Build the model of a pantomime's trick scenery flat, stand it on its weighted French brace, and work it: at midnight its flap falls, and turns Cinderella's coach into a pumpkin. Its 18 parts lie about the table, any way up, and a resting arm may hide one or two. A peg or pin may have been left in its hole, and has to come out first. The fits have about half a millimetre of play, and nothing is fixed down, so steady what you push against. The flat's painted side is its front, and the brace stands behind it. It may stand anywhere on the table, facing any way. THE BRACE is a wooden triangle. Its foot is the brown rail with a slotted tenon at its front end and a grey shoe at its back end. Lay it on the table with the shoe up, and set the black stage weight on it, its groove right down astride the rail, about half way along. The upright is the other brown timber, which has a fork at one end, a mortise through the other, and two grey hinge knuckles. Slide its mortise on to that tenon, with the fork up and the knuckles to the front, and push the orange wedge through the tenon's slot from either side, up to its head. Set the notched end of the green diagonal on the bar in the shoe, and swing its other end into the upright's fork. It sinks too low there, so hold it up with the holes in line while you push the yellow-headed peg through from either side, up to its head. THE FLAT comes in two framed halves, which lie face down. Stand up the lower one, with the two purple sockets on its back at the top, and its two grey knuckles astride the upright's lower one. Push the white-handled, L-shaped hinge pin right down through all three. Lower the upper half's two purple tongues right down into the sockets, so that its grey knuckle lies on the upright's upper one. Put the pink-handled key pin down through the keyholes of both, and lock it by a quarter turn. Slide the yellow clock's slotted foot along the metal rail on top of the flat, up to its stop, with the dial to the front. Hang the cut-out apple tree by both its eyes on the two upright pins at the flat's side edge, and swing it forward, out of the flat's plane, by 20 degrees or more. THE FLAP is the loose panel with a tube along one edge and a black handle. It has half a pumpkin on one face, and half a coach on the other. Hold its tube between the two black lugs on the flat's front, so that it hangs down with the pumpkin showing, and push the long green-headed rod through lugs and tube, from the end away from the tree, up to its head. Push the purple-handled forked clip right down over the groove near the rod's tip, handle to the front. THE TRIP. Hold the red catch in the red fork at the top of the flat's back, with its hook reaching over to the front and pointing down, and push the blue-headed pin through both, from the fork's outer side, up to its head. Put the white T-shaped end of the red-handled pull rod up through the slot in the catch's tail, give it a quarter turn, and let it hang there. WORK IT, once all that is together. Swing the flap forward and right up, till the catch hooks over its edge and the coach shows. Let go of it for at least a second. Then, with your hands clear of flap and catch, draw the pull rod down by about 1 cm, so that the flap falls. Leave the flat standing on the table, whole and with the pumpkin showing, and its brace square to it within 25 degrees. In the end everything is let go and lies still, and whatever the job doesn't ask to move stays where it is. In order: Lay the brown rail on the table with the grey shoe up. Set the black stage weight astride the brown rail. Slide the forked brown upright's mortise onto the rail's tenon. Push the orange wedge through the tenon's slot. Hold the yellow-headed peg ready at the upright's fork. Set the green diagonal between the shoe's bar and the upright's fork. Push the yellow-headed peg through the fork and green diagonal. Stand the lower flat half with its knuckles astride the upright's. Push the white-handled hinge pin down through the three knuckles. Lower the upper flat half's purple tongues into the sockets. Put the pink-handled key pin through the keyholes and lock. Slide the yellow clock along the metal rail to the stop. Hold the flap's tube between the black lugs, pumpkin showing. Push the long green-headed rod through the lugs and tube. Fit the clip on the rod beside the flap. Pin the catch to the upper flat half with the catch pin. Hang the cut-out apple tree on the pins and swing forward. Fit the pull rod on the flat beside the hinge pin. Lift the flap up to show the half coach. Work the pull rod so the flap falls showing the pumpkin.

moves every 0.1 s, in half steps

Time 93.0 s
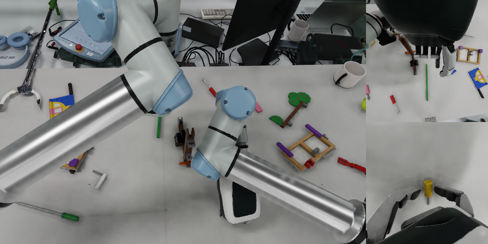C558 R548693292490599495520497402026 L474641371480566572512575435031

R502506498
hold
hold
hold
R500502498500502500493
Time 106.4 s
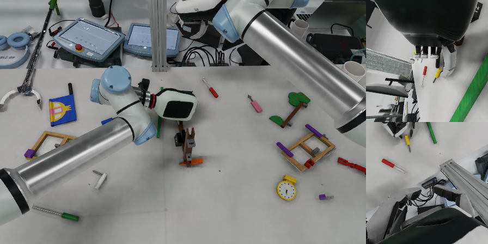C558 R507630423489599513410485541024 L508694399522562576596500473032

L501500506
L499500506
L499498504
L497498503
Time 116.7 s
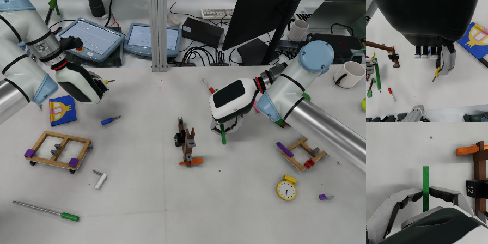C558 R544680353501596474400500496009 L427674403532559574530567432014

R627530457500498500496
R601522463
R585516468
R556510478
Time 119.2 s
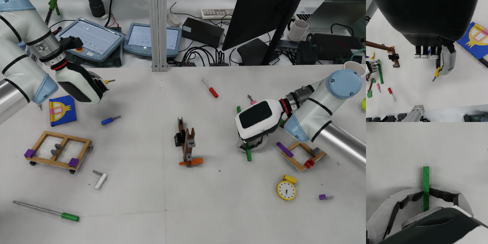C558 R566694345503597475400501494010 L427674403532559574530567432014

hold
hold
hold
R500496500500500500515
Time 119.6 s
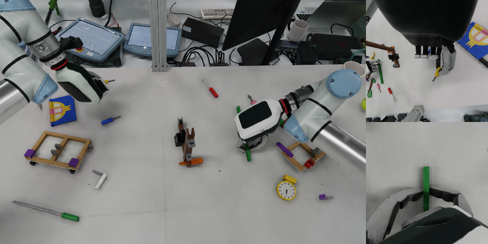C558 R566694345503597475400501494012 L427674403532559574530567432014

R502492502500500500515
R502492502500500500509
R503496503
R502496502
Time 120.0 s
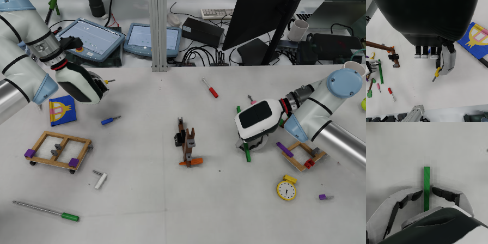C558 R566694345503597475400502494020 L427674403532559574530567432014

R502496502
hold
hold
hold
R502488502 L517498498500502500490
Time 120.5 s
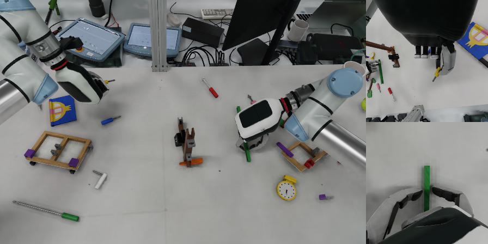C558 R566693346503597475400501494020 L427674403532559574530567432014

R501476504 L534496495500504498490
R500462508 L573492488500508498490
R498456508 L601492482501510496490
R496458507505500503500 L631486474503514497490
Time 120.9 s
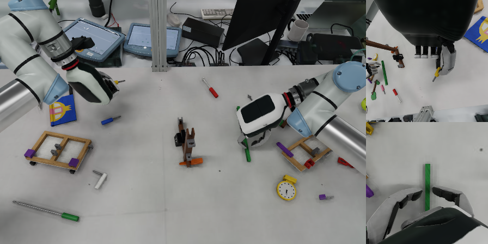C558 R566687347503597476400501494020 L440672401537559572528567431014

R495462505511500505500 L642484471503516497490
R495482495530500511500 L650482462503516497490
R495500487545500517500 L649480460501516494490
R488512479563500520500 L632482460501514494490
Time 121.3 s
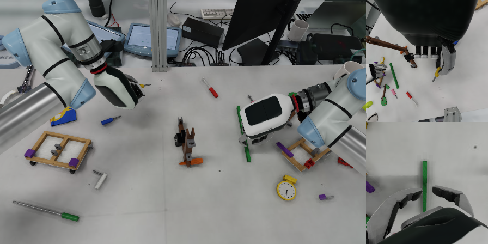C558 R565683346497600492400496494020 L462669396544557570524568430014

R486516480570500518500 L621480464501514494490
R487512485572502510500 L591488469501510496490
R492512490569504505500 L574488474500508498490
R499506496564506500500 L550492481
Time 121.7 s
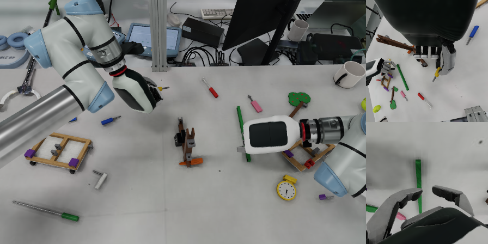C558 R563685344489593535401491491020 L480666391550555567521567429014

R507504497561508495500 L543492483500504498490
R515498499549506493500 L525498489
R517494498541506491500 L516500493
R515494497526504494500 L507502495
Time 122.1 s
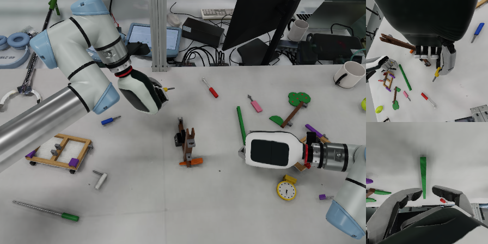C558 R565684344493576564400497493020 L485664389551554566520568429014

R511496496520502494500 L505502495
R506500499507500497500 L505502495
L503502497
hold
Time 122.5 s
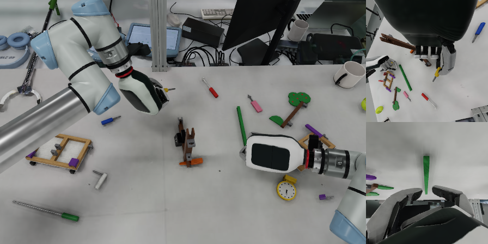C558 R566684344496571570400500494020 L485665389552554566520567429014

hold
hold
R501512506
R501522513502502500500
R499530520
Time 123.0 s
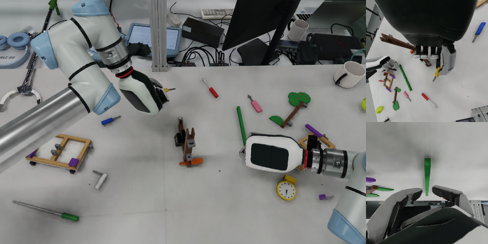C558 R567686345496571570400500495020 L485665389552554566520567429014

R497532522
R497532522
R497532522500502500500
R498524518
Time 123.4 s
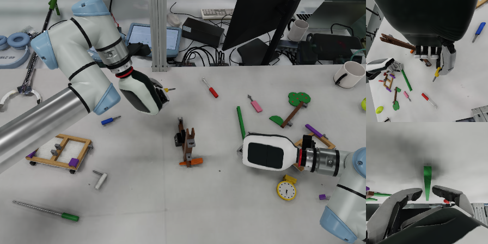C558 R566692349497571571400500495020 L485665389552554566520567429014

R496520516
R496512509
R498512508
R499504504
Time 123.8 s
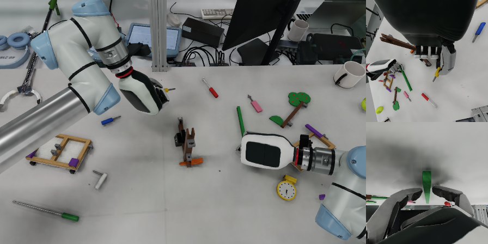C558 R566695351497571571400500496020 L485665389552554566520567429014

hold
hold
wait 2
R500502502500500500495
R497504503500500500495
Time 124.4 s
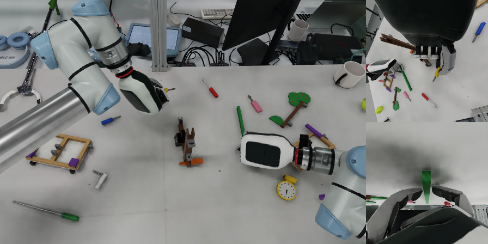C558 R566695351497571571400500496019 L485665389552554566520567429014

R497506505500500500489
R500504502500500498491
R497502503500500500489
R502500498500500500493
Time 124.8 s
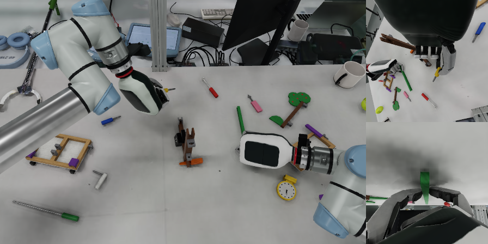C558 R566695352497570571400500496010 L485665389552554566520567429014

R500500500500500500495
hold
hold
hold
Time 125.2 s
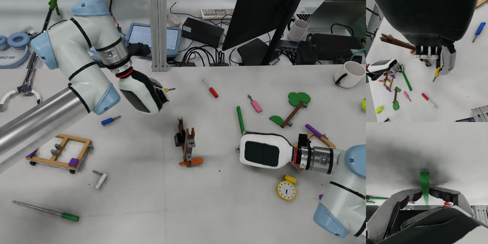C558 R566695352497570571400501496009 L485665389552554566520567429014

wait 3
R500480498 L504498493501510496490
R500462498 L509494486502518492490
R496438499 L511480472506536481490
R493432503498500502496 L508468465510548474490
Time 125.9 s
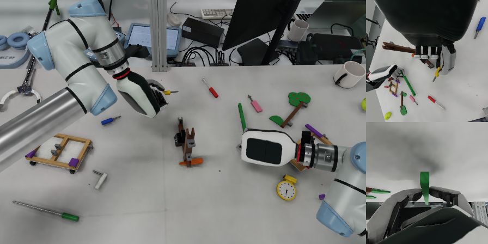C558 R566690351497570571400501496009 L487664386561551561516567428014

R462438506487496505496 L471436473518554467490
R432450509475494509496 L441412489522552466490
R395448513460490512496 L403390513522534468490
R380438512452490512496 L394390523516520473490
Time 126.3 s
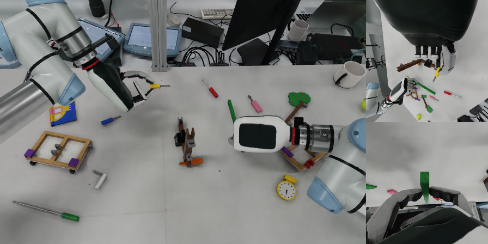C558 R552678353491582557400494492009 L477648383588526541509574433014

R375420508447488508496 L408376518505506468490
R380410504446486504496 L433366505499506461490
R394402496443486497496 L481356492493506449490
R402400490440486493496 L511356488494508445490
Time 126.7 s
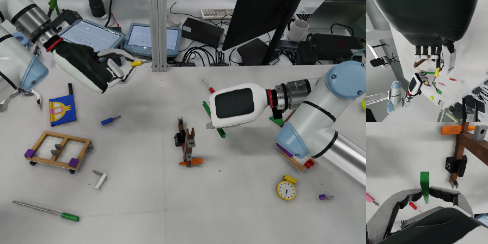C558 R531662353486596524401489487009 L468623383593502536525569432014

R412410482441488487496 L534358493495506441490
R418422481444490483496 L536358502499502440490
R428444482455492482496 L535356518504496439490
R438458486461492483496 L531354526506494440490
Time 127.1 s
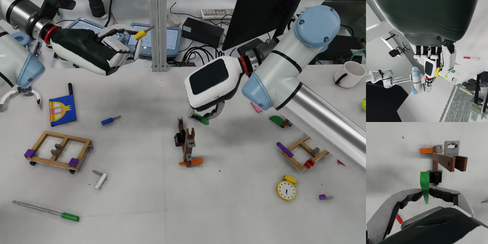C558 R517650349496599490401495484009 L474598384588467536548554431014

R447474488471494485496 L522360540509488443490
R455480490476496488496 L511362550511484443490
R469486493485498493496 L494368564516476446490
R479492491491498496496 L482372570518472447490
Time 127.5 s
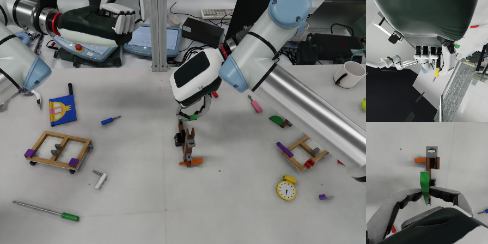C558 R510646348503597476402499483009 L474573393566436541572538442014

R491496496 L461388579522464450490
R495498497 L450396583524460450490
L433418589526450457490
L424432591527446461490
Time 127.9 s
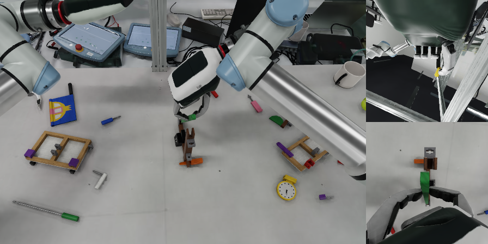C558 R509646348504597475402500482009 L464555409531415542593519470014

L411466586529436472490
L405488583532430478490
L408528569530422493490
L412554562530420503490
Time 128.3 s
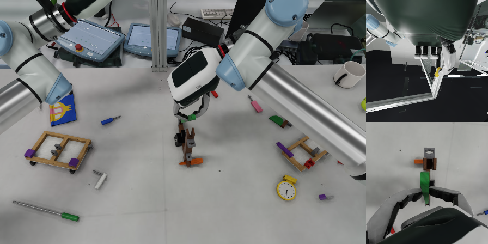C558 R509646348504597475402499482009 L449554422505406534599509511014

L433586542527422518490
L443606532524422528490
L470620516520430537490
L482630508516434545490
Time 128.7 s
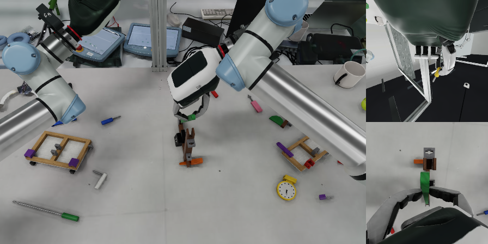C558 R509646348504597475402499482009 L437575428509402519576520562014

L507632497513444550490
L518634492510450554490
L538634486508458555490
L552630481506464557490
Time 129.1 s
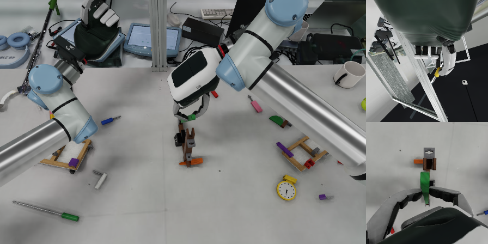C558 R509646348504597475402499482009 L441599426536409520543535583014

L571624475504474554490
L580620471501482551490
L596612464499490549490
L602608460500494547490
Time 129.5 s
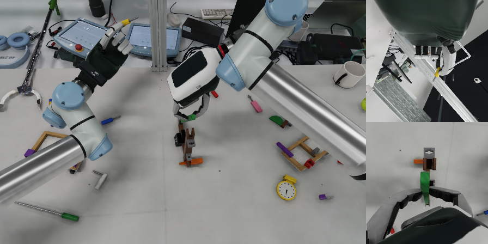C558 R509646348504597475402499482009 L456622421561425524521545587014

L609600453498500543490
L612594450497502540490
L617586445496506536490
L620580439496510534490
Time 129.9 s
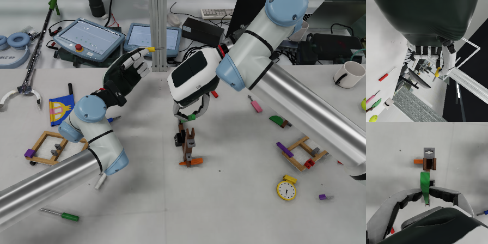C558 R509646348504597475402499482009 L476639411579443524510550586014

L622576433497512532490
L619574429497514532490
L610562431496514526490
L599554434497514522490
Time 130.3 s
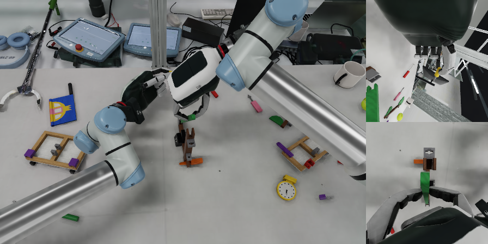C558 R509646348504597475402499482009 L496652398590459518507554584014

L578540446498510518490
L564532455499510514490
L542520469498506510490
L534514475499506506490
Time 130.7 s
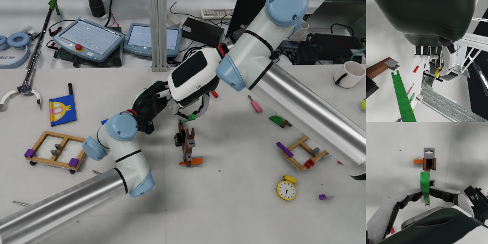C558 R509646348504597475402499482009 L506658391594467514507555583014

L519506488
L512500494
L504498501
L504498501
L504498501
L504498501
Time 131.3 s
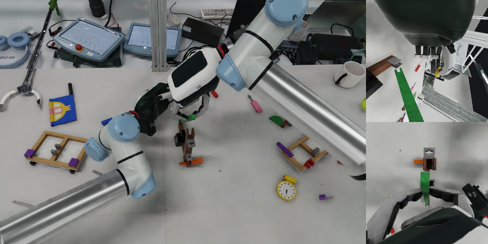C558 R509646348504597475402499482009 L508659390594468513507556583014

hold
hold
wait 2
R497504503500498498496 L502500498507504506490
R493508505 L507500497514510511490
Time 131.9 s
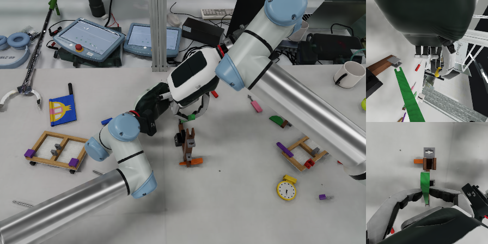C558 R509646348505597475402500482009 L509659389595470511508554584014

R492510506 L509504496527522525490
R494512507 L505508495538528533490
R497508505 L505510489550536542490
R497502503 L504512484555538545490
